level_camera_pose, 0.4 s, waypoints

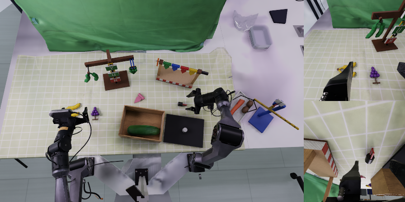R 271 989 309, -50 86 10, -12 4 -99, 70. L -319 853 220, -3 57 82, 100 0 4, 97. Camera 1045, 5 95 30, 100 -6 0
R568747327450586510488504401070 L420713305497557582600500504097

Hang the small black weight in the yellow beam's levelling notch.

R565746327447584508488501401071 L420713305497557582600500504099
